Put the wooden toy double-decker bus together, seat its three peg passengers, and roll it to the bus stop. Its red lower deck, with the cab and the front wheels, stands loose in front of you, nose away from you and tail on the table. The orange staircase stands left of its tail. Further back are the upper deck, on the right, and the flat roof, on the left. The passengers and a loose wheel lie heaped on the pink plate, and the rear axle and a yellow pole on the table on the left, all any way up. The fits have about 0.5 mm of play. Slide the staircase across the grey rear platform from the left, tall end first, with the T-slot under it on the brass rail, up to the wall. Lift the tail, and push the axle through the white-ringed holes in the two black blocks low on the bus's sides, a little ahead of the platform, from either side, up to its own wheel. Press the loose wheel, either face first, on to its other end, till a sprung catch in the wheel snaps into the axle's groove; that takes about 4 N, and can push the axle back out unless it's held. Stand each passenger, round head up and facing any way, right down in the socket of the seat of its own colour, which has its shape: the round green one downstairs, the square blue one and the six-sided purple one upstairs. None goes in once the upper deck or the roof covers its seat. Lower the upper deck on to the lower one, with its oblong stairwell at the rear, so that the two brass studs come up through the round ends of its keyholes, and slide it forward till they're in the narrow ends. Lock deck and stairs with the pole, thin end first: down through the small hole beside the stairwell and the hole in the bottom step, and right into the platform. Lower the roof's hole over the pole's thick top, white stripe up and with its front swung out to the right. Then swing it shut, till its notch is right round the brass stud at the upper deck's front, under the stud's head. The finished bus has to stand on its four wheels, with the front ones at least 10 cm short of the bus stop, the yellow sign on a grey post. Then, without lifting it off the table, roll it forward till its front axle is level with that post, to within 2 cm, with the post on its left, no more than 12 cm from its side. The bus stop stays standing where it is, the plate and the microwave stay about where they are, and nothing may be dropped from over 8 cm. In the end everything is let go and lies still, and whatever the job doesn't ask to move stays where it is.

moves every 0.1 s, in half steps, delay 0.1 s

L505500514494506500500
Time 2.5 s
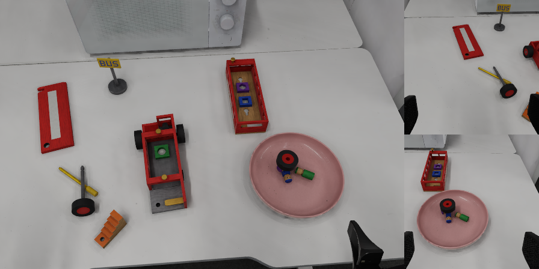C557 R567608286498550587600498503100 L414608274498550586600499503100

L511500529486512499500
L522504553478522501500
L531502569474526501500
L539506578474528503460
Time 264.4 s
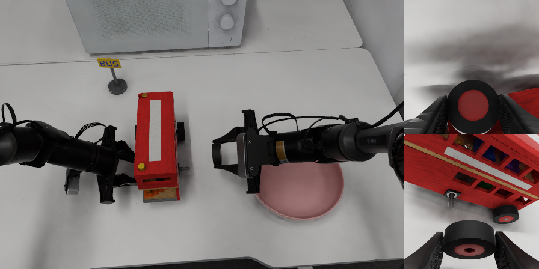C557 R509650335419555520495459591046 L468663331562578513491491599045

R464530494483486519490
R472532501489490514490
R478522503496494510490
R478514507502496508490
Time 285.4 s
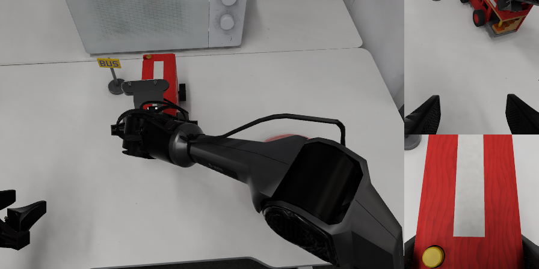C557 R480645351497580560600500506075 L431628301535566566593485465059

R496498536
R497500524
R497498518
R497500516
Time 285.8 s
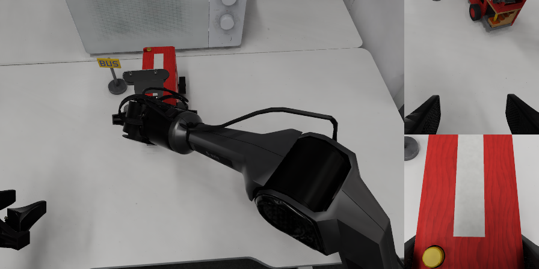C557 R480645357497580560600499506075 L431628301535566566593485465059

R497500516
R497498516
R497500514
R497500514
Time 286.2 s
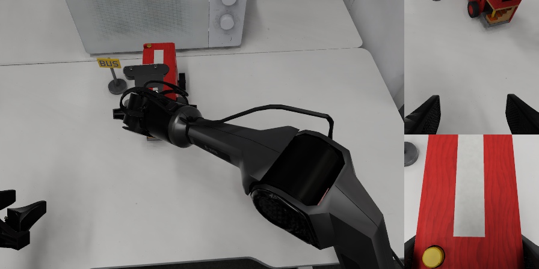C557 R479645360497580560600499506075 L431628301535566566593485465059

R497500512
R498500506
hold
R498500496
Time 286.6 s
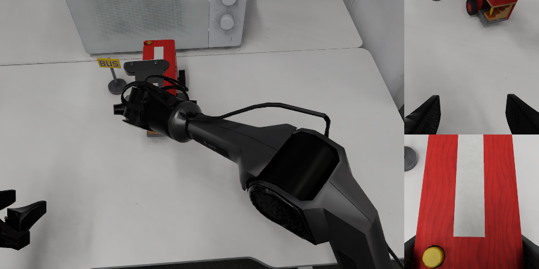C557 R479645363497580560600499506075 L431628301535566566593485465059

R498500496
R498500496
hold
R500500498500500500519
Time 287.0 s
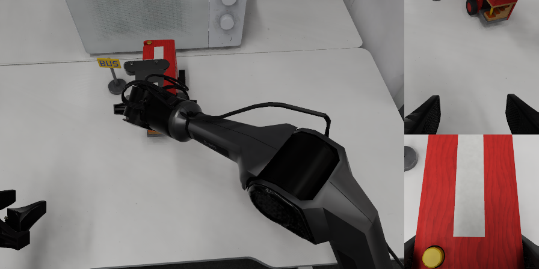C557 R479645363497581559600500506075 L431628301535566566593485465059

R500500498500500500519
R500500498500500500511
hold
hold
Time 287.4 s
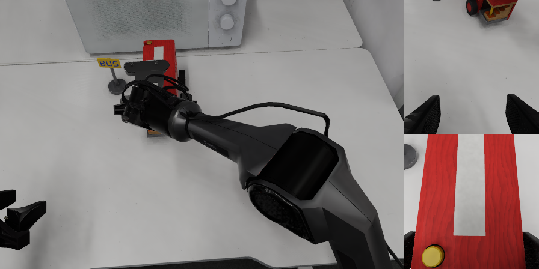C557 R479645362497581559600499507093 L431628301535566566593485465059

hold
R500480494
R499462488
R502444466
R502426446
R503424440
R505432440
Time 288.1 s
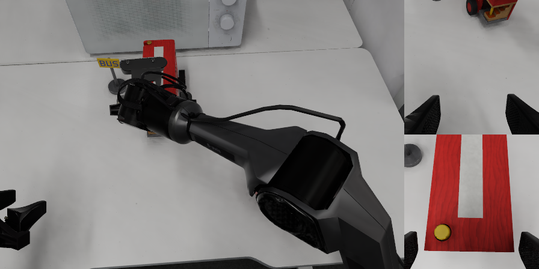C557 R479638357497581559600498507093 L431628301535566566593485465059

R506458462
R507478480
R506490494
R504494496
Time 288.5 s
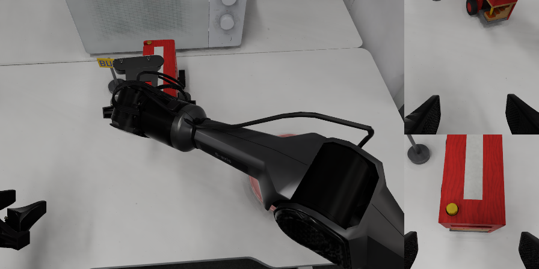C557 R479631351496581559600498508093 L431628301535566566593485465059

R504492498
R502492498
R502492498
R502494498
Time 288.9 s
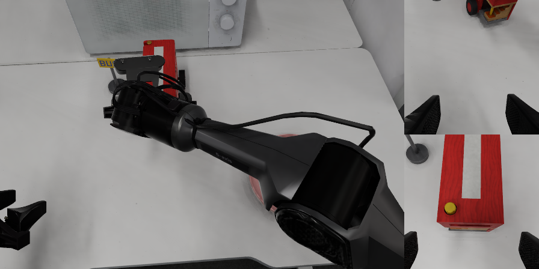C557 R480631351497581559600499507093 L431628301535566566593485465059

R500496498
hold
hold
hold
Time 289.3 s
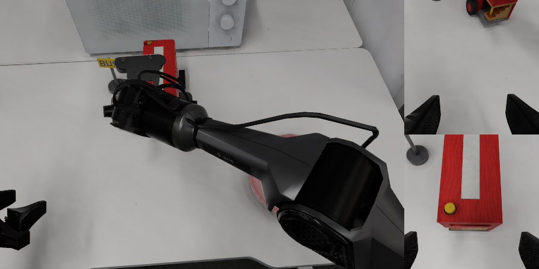C557 R480630351497581559600499507093 L431628301535566566593485465059

hold
hold
hold
hold
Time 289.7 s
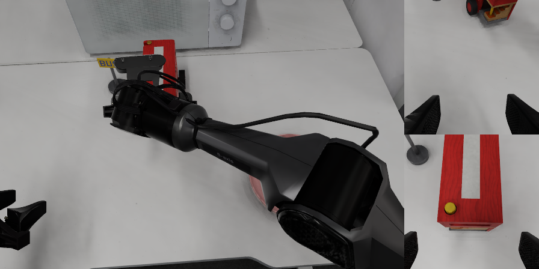C557 R480630351497581559600499507093 L431628301535566566593485465059

hold
hold
hold
hold
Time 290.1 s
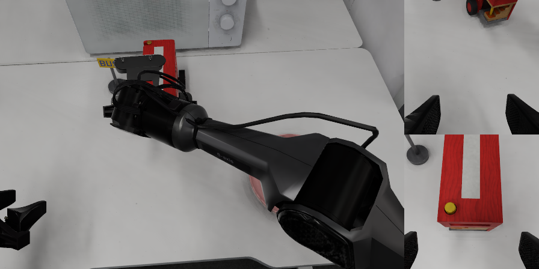C557 R480630351497581559600499507093 L431628301535566566593485465059

hold
hold
hold
hold
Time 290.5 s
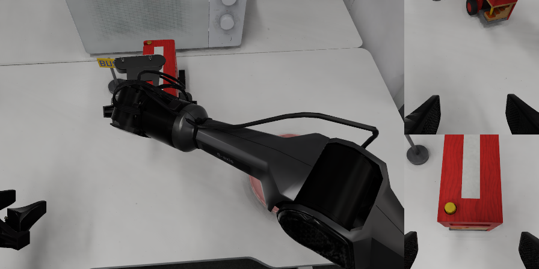C557 R480630351497581559600499507093 L431628301535566566593485465059

done
